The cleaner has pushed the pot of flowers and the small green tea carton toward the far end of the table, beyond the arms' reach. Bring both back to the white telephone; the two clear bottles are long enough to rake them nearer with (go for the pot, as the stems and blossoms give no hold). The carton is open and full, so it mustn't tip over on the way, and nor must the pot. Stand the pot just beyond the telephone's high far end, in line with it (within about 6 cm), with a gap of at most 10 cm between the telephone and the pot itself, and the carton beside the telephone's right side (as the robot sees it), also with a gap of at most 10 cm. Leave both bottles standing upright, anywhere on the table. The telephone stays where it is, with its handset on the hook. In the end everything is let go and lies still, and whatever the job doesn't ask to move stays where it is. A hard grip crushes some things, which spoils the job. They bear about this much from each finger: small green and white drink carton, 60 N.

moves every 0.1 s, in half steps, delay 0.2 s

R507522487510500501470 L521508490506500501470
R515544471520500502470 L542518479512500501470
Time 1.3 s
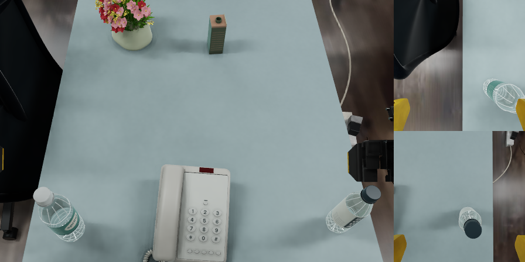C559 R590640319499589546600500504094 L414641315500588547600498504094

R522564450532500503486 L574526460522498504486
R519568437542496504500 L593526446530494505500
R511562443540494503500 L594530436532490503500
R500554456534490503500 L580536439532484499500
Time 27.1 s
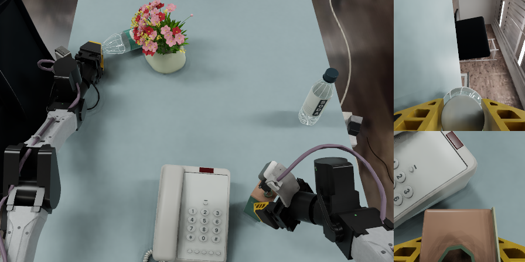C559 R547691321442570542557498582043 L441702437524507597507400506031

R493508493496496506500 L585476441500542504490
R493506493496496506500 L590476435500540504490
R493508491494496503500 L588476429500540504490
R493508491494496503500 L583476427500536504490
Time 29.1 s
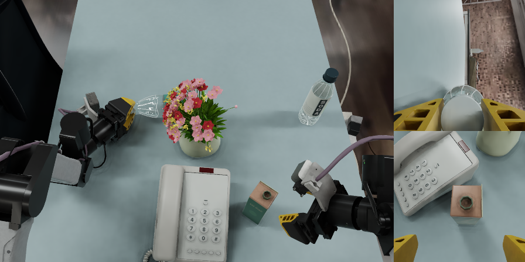C559 R557672312439570538555503583073 L470703388561509578509401504031

R500494502 L510470497504506500490
L510470497504506500490
L510470497504506500490
L510470497504506500490
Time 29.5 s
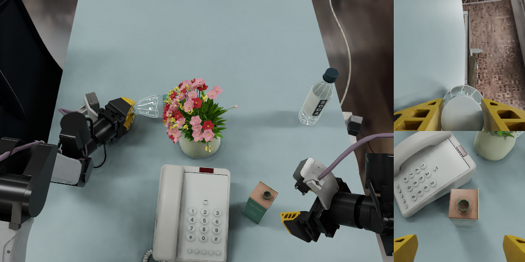C559 R557671313439569539555501584073 L470703388562509578509401504031

L510472497504506500490
L510472497506506501490
L508476497506504501490
L506484499
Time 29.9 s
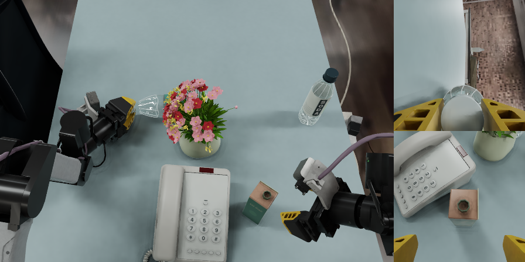C559 R557671313439569539555501584073 L471702388562509578510401504031

L504494498
hold
hold
hold
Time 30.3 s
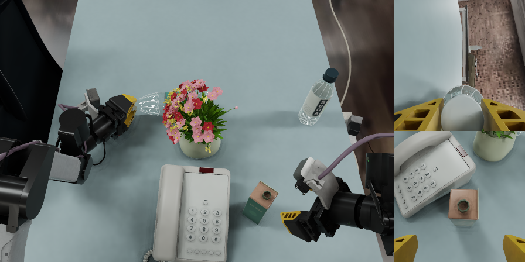C559 R557671313439569539555501584073 L472699388564508577510401502031

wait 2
L492492521
L484482545
L469454562502492504490
L454438566503484510490
L432412548504478528490
L413368537512474545490
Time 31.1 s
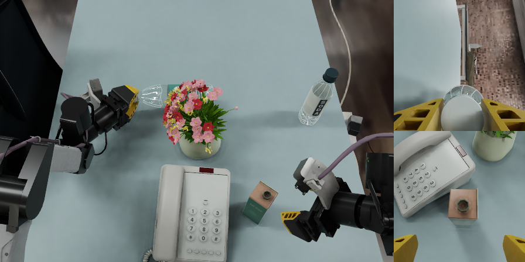C559 R557671313440570539555501584073 L472696393565512575512401505031

L408340514521480560490
L412334498524486568490
L419364481520492576490
L422392473513496581490
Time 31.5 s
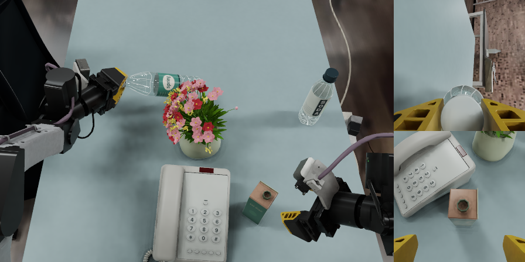C559 R557671313440570539555501584073 L463677393557530577535407510031

L422412469511498585490
L420414469511498587490
L422424469509500587490
L424432467509502587490
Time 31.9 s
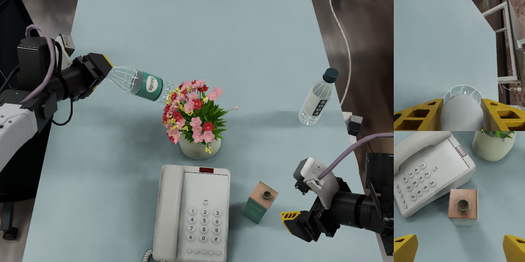C559 R557671313440570539555501584073 L456663384545552573568427510031

L431456466504504589490
L433476464498504588490
L442494471497504584490
L446504479495504580490
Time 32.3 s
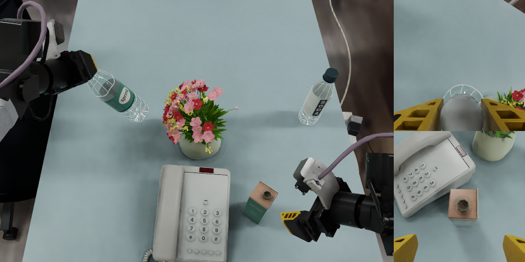C559 R557671313440570539555501584073 L448655375525568569591460506031

L449516490499500564490
L452524496500496550490
L458538500499492534490
L466554497498492522490
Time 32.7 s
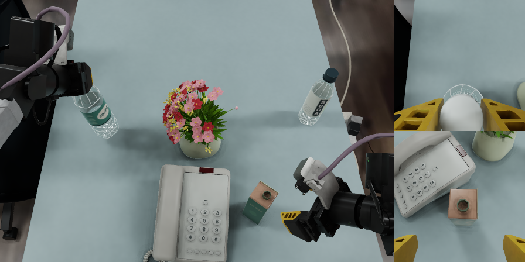C559 R557671313440570539555501584073 L445656372510574567599487500031

L472558498495492516490
L474556494493492511490
L476538496495492510490
L478530496495492508490
